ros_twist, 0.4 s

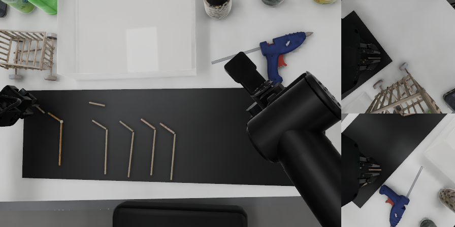R 500 -291 30, 9 7 -99, 65 -76 0, 20. L 516 297 29, 6 8 -99, 77 -64 -1, 20. Camera 444 -207 862, 5 16 -99, -1 -99 -16

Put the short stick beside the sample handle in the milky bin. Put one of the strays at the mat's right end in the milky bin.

right_twist: {linear: {x: 0.003, y: 0.005, z: -0.022}, angular: {x: -0.01, y: 0.02, z: 0.00}}
right_gripper: {position: 0.015}
left_twist: {linear: {x: 0.005, y: -0.005, z: -0.021}, angular: {x: 0.00, y: -0.02, z: 0.02}}
left_gripper: {position: 0.015}
